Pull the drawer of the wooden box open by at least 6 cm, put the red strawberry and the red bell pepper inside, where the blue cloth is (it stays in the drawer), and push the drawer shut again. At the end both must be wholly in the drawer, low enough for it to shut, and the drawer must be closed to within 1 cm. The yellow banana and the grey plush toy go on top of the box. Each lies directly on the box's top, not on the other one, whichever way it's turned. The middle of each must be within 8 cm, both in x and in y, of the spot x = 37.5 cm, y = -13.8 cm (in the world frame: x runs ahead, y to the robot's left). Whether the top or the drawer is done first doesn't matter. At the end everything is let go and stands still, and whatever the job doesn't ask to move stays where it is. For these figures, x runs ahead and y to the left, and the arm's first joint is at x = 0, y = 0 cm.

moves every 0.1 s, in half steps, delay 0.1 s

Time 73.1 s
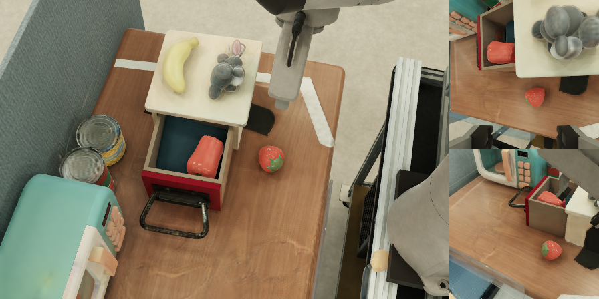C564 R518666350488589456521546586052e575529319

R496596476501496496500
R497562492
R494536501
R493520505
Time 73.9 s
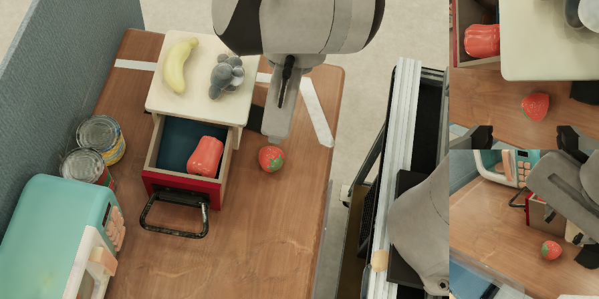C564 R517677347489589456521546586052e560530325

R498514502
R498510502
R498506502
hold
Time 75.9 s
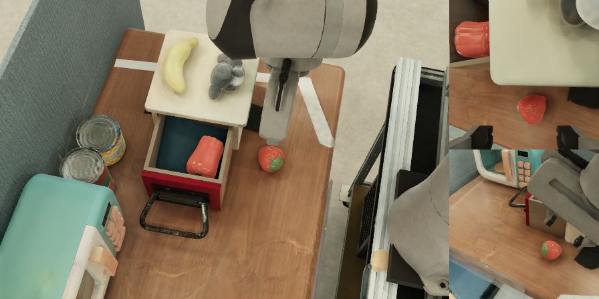C564 R517679347490590457521545587054e557531326

R500532486527500494507
R503544477527496490500
R502552475519496489500
R503560479513496490500
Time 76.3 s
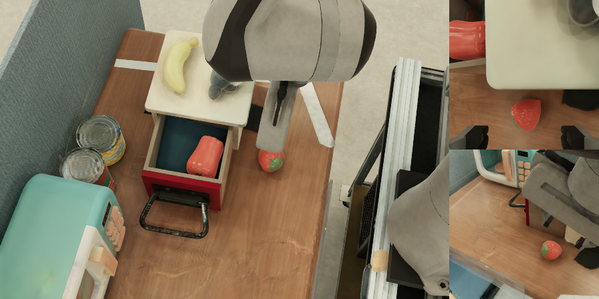C564 R516681346489594469522533592060e554532325

R504564485507496491500
R500564490503496491500
R493560493501496492500
R487556496501496492500
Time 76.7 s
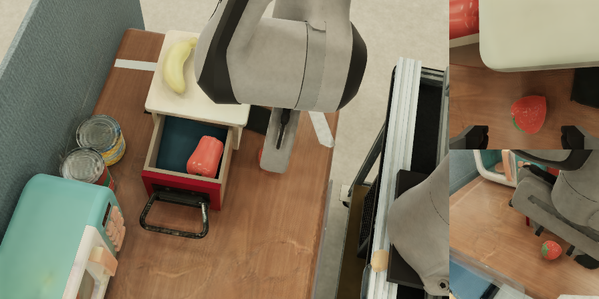C564 R518687343490595471522530593060e547534325

R487552496501496492500
R487548496501496494500
R490540498501498494500
R490532500501498494500
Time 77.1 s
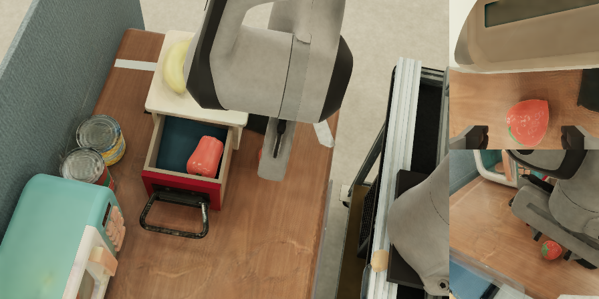C564 R517691342491595471522530593060e541537326

R490526502
R490522502
R492522499
R492522499
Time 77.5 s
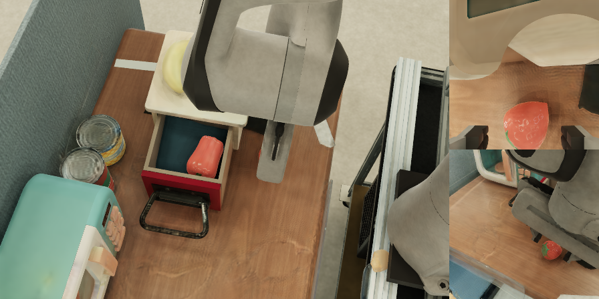C564 R517692343492596472522530593060e539538327

R494520499
R496518501
R498512502
R500506502
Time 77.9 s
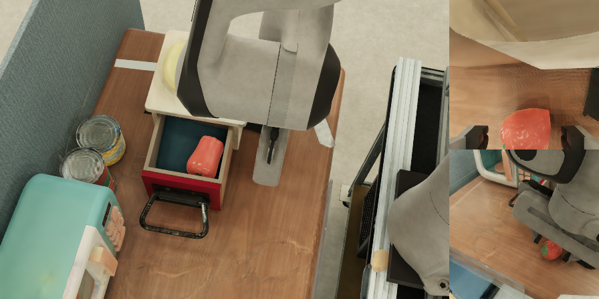C564 R516694342494596471522529593060e536539328

hold
R500494500
R500492500
R500492500
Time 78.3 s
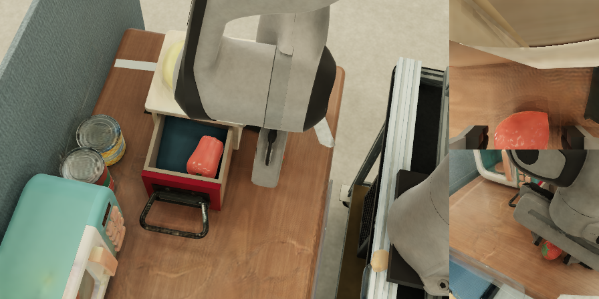C564 R516695343495596472522529593060e535540328

R500492500
R500492500
R500492500
R500492498
R500492498
R500492498
R502494498
R504496497
R505498495
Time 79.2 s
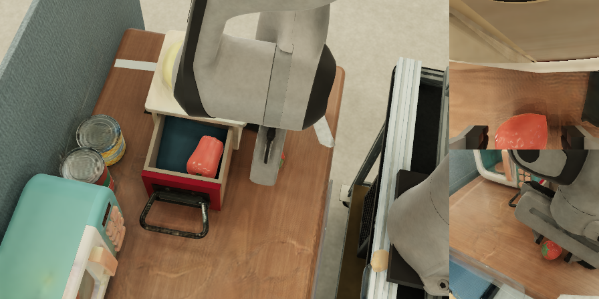C564 R516694343494596472522529593060e535540328

R507498495
R505500495
hold
hold
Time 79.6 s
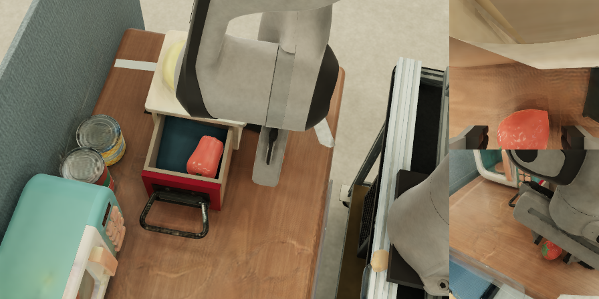C564 R517694342494596472522529593060e536540328

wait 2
R498500500500500500495
R498500500500500500495
R498500500500500500495
R498500500500500500493
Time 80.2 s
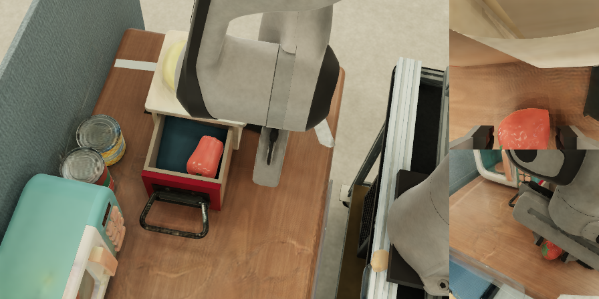C564 R517694342494596472522529593052e536540328

R498500500500500500493
R498500500498500500493
R498500500498500500493
R498500500498500500493
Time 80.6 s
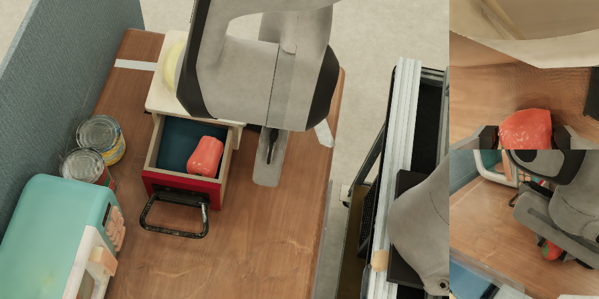C564 R516694342494596472522529593039e536540328

R500500500498500500493
R500500500500500500493
R500500502500500500495
R500500502500500500495
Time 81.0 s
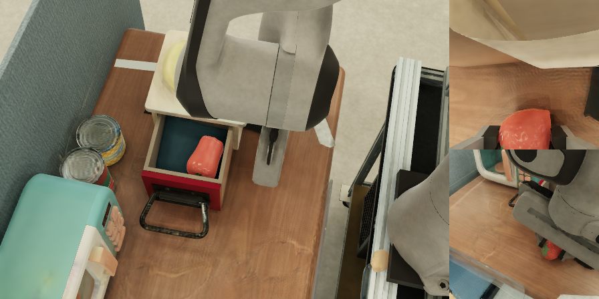C564 R516694342494596471522529593037e536539328

R500500502500500500506
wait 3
R501488504
R501476508
R502460512494500501500
R506444513490500502500
R510422513483502505500
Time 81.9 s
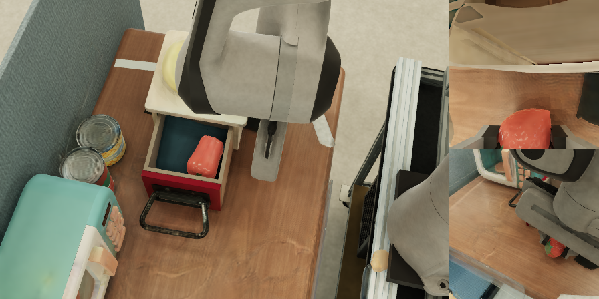C564 R515691344494595469521531593037e542537327

R514404512479502505500
R514382510481504505500
R513364508486504504500
R499358494498512490500
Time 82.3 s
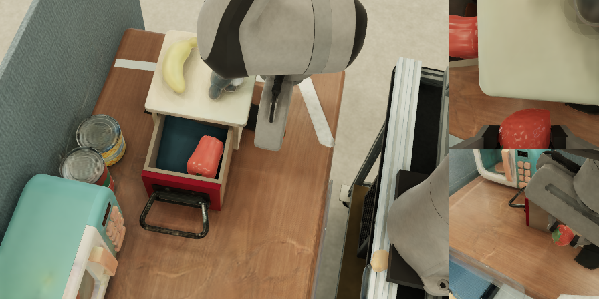C564 R516677348493591459520541589037e560531324

R485356480510518476500
R449374457533522463500
R420396441552522456500
R385440435570508467500
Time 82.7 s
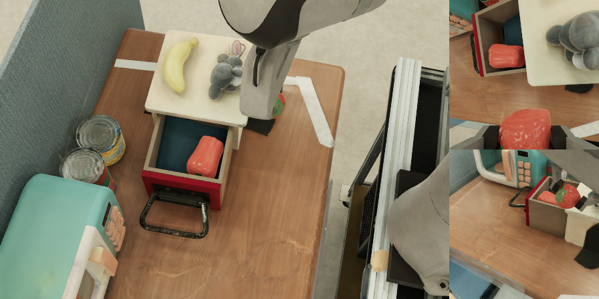C564 R511657345503595468535530589037e579528313

R359474437580494482500
R351514454572480497500
R353544468559472505500
R370572486539472506500
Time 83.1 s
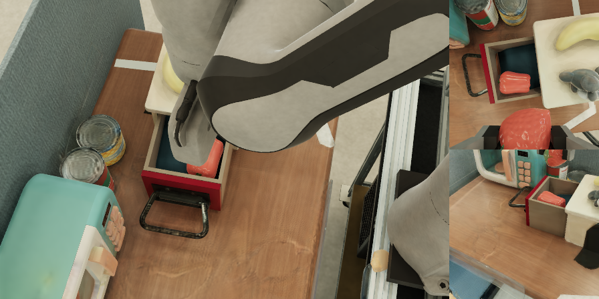C564 R494651337509599510530487595037e578529306

R385590502525476504500
R408598510510484500500
R425602510502490500500
R444592505496494501500
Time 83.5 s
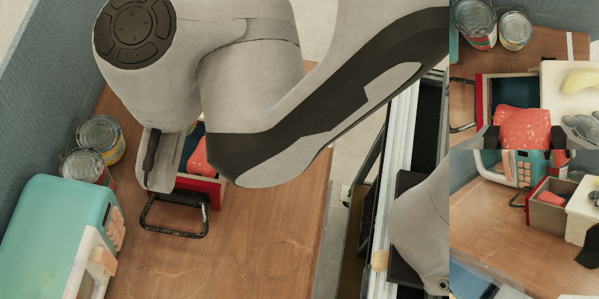C564 R483661339506596526520474594037e562529313

R457582498494498501500
R469558493494498501500
R474540490
R476524488
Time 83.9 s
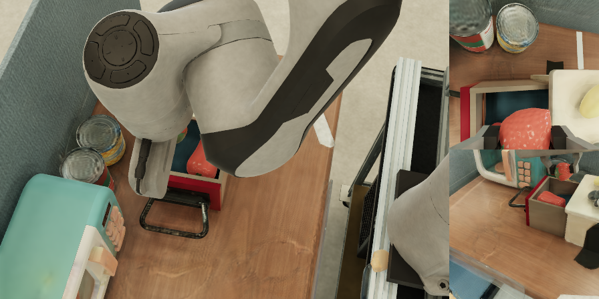C564 R481669341507597525519474595037e553532320

R476518488
R478518487
R480518487
R484526488
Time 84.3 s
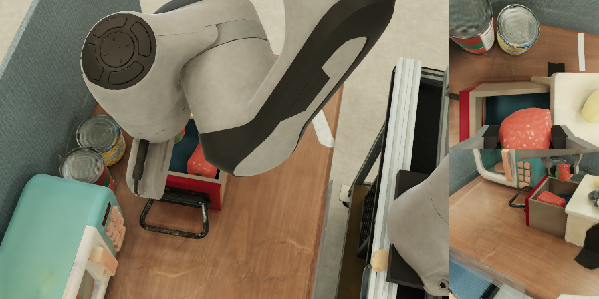C564 R479669341505597525518474595037e551532322

R489530492
R495534497
R498532502
R501532504
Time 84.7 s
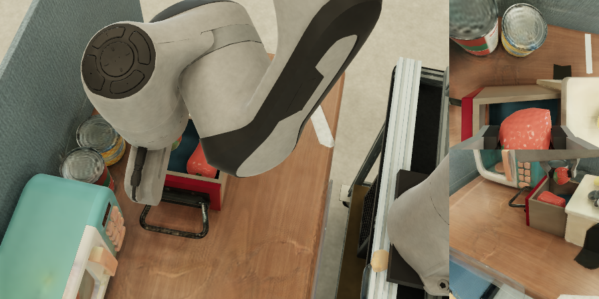C564 R479673340505597524518475595037e548534324

R501530504
R500528502
R498526502
R498518500
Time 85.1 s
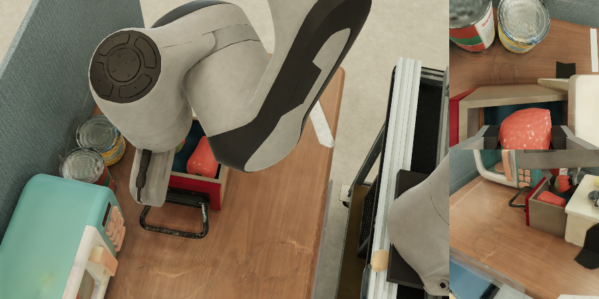C564 R480677341505597524518476595037e544535327

R496510499
R495504497
R495500497
R495498497
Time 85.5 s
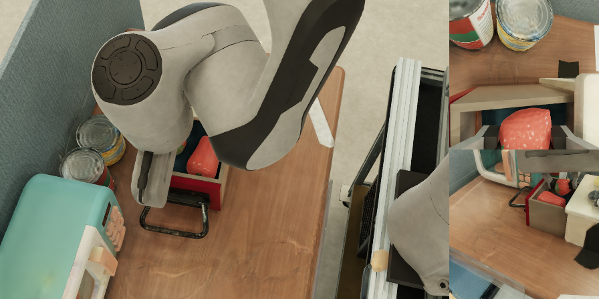C564 R480678341506597523518476595037e543536328

R495498497
R496498499
hold
hold
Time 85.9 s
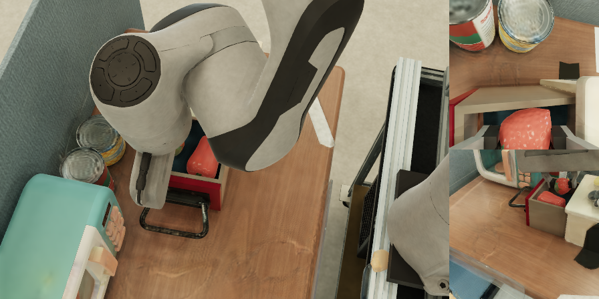C564 R479678341505597524518476595037e543536328

hold
hold
R502500500500500500514
R502500500500500500506
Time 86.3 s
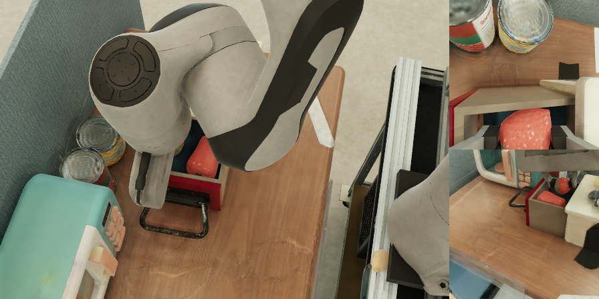C564 R479678341505597524518476595040e543536328

hold
R500500500
R500500500500500500505
R500500500500500500506
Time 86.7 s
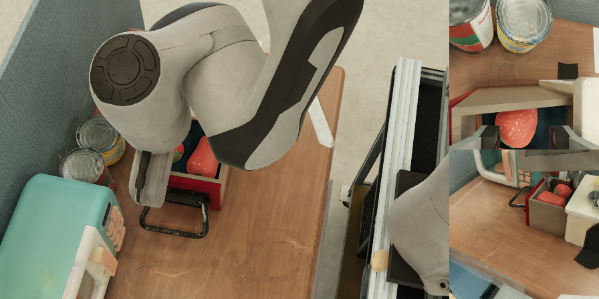C564 R479678341505597524519476595042e543536328

hold
hold
hold
hold
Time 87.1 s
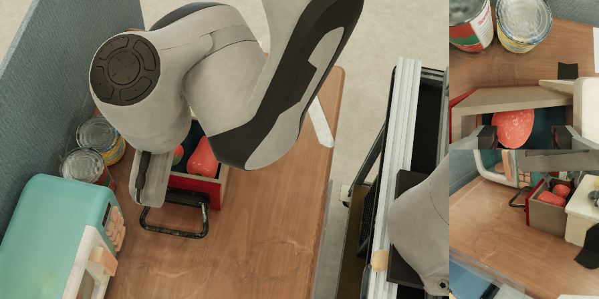C564 R479678341505597524519476595044e543536327

R499484496
R499468492
R497446480
R499426470
R504420433508498497500
R513422399514498496500
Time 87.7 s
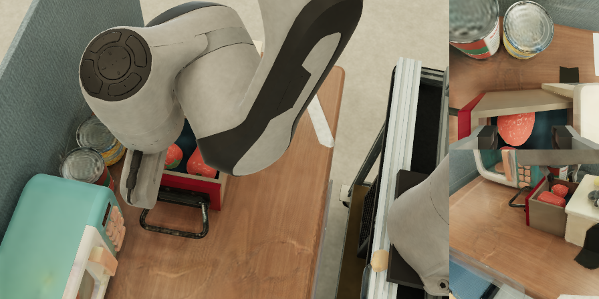C564 R476673338504597523519477595044e546535324

R521448363517500495500
R531472344519502495500
R533490347517504495500
R531500362517504493500
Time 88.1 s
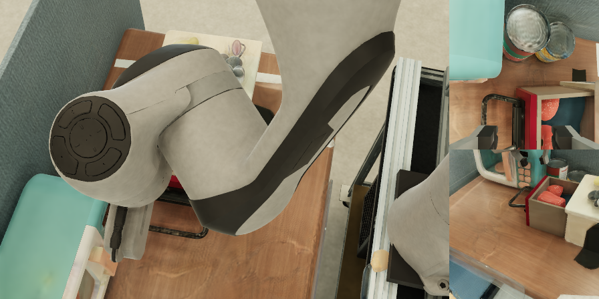C564 R475668315504595531517469593044e549532315

R523498401513504494500
R514496431511502494500
R505498465505504493500
R504502487503504493500
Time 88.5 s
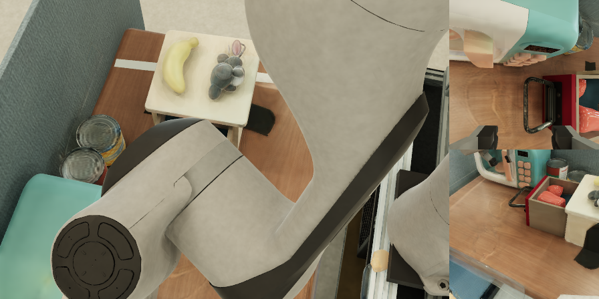C564 R478667301504593537517463591044e549532311

R506504497501504494500
R508506501501504494500
R508504501501504494500
R508504501501504494500
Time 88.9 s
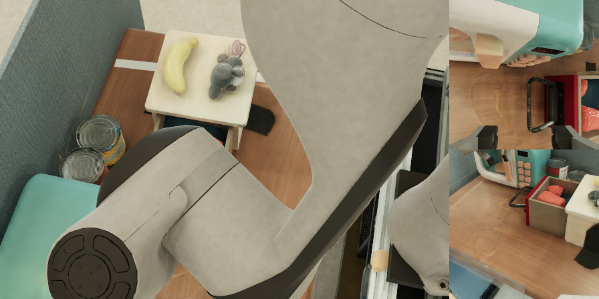C564 R478667301505593537517463591044e549533311

R506502499499504494500
R504502497
R504500497
hold
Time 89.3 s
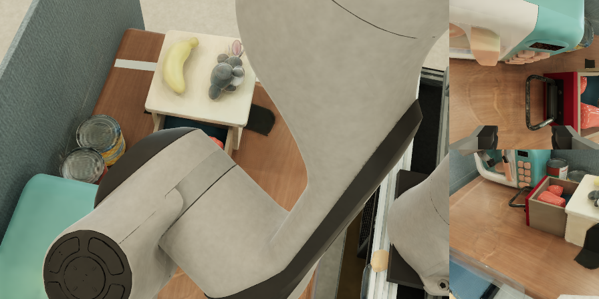C564 R478668301507593537518462591044e548533311

hold
hold
hold
R500520500500498500495
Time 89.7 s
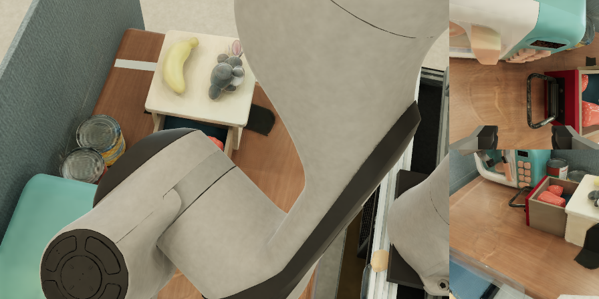C564 R478668301508593536519463591044e547533311

R500542498502498500495
R499584494502496500495
R495622493504496501493
R493636491504498501493
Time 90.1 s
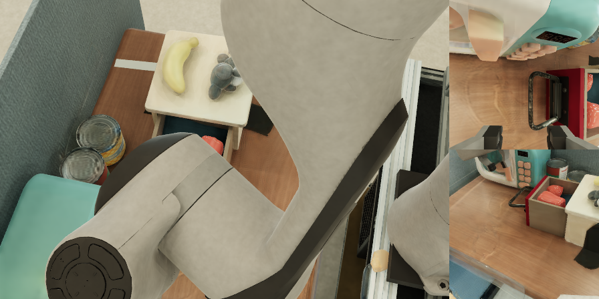C564 R479674301508592539517461590034e541536313

R492638489502500500493
R492608499502500500493
R489578510505498503493
R490540524507498505493
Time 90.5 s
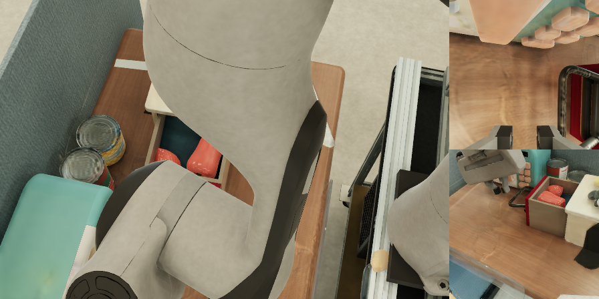C564 R480691301512591539516459590012e526544317

R493514535507496507495
R496496541509496509493
R499490547509496509496
R504488554509496507495
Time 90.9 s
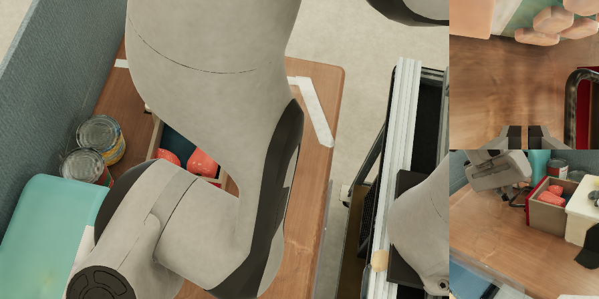C564 R480694306513590541517457589001e523547319

R510486563509494507500
R514484579509494507500
R520484592509494507500
R524482604507494507500
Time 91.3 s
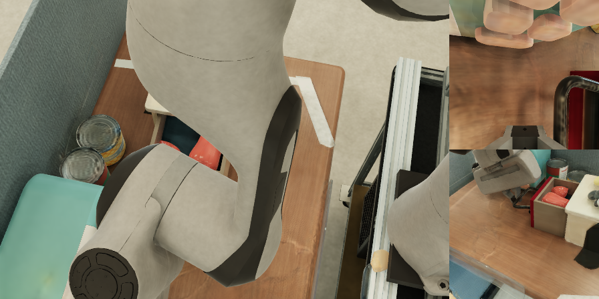C564 R480695314513589544517454587000e523547321

R527480607505494507506
R527478595503494508500
R525476583503492506500
R522476563503492506500
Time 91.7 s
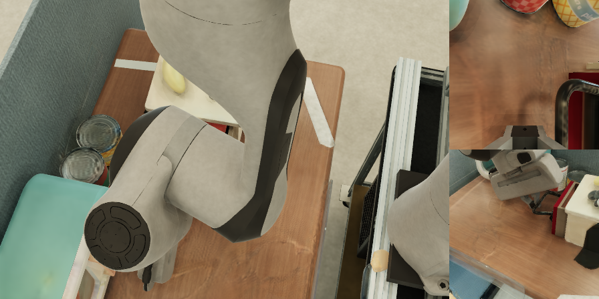C564 R482695328513588546518452586000e524547324

R518476550503492506500
R515476530503492506500
R513476518501492506500
R512476510501492508500
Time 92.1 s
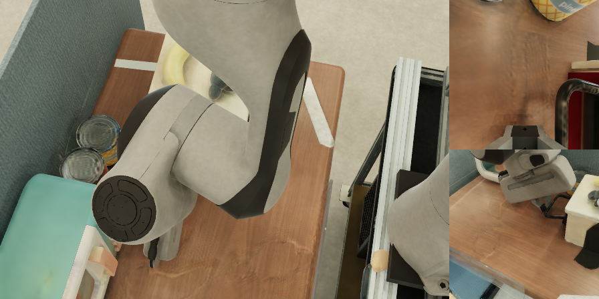C564 R483695333514587547518451586000e525547326

R511476508501492508500
R511476508501492508500
R511476508501492508500
R511478508501496506500
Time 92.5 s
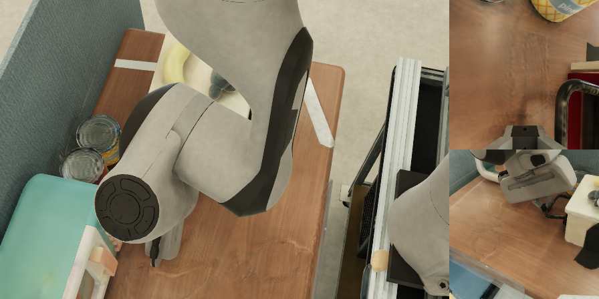C564 R483694333512588547516452586000e526546326

R509482505
R503484481501500504500
R498488460498500502500
R496470436494500501500
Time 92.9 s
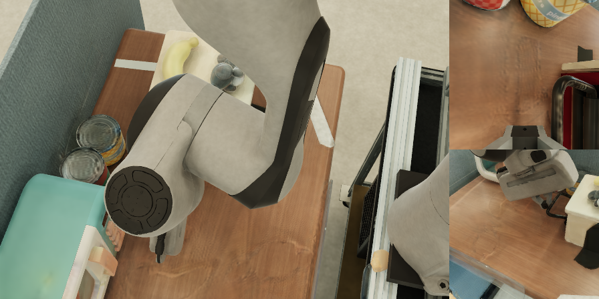C564 R484691333509588547515452587000e530543324

R493450416490502502500
R499404427486502502500
R508364448484500500500
R517344481486500502500
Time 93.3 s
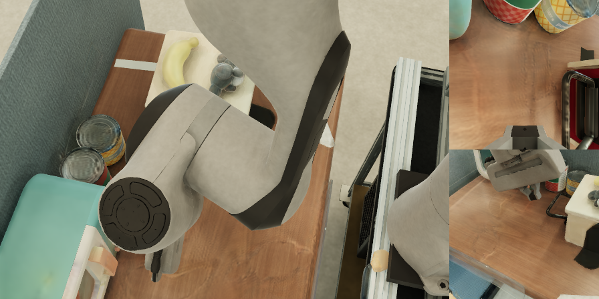C564 R484682323509591542517458589000e540537319

R527338506490498503500
R531368516494500503500
R530400514
R523446503
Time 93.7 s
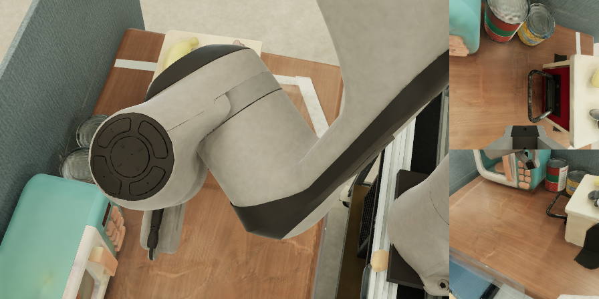C564 R486660326506592539518461590000e562529311

R511478492495500497500
R504500485493500495500
R497508482493500493500
R493508481491500493500
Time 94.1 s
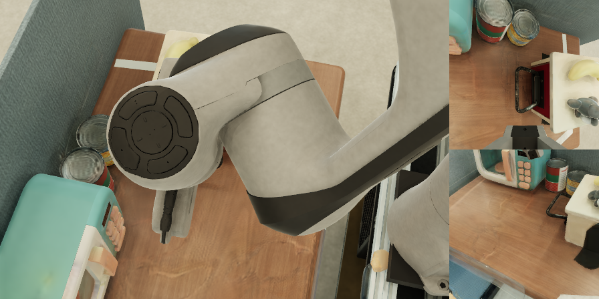C564 R489657327505592540518460590000e571528308

R491508481491500493500
R491506483493500495500
R490506485
R488504490
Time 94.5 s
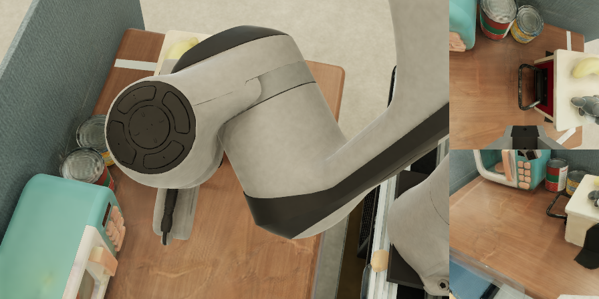C564 R489657326506593537517462591000e571528308

R489504494
R491506497
R496506501
R498504500
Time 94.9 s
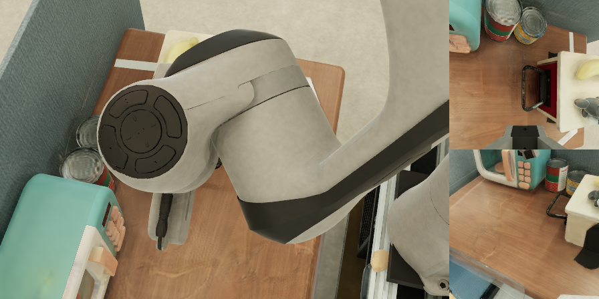C564 R488657325507593537517463591000e569528308

hold
hold
R503496504
R503496504
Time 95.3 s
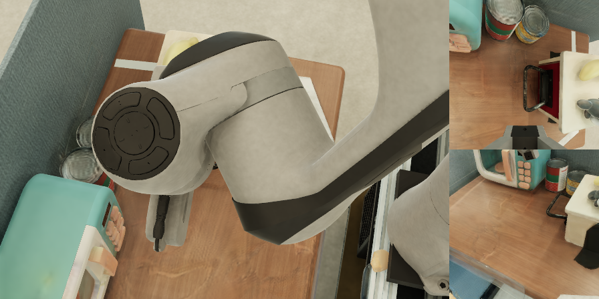C564 R487658325508593536517463591000e568529308

R503496504
R503496504
R503496504
R503496504
R503496504
R503496504
R502496502
R502496502
hold
R502496502502500502540
R502498502502500502540
R502498502500500500540
R504500501500500500540
R504502499500500500532
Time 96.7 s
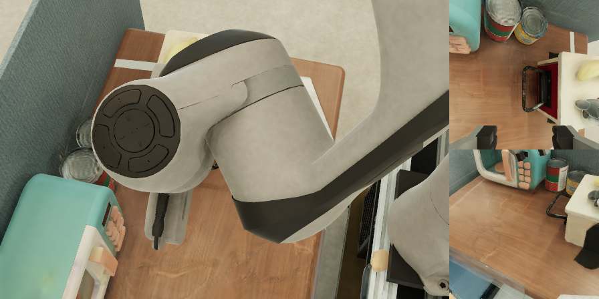C564 R487657325507593537517463591061e568529308

R504502499500500500517
R504502499
hold
hold
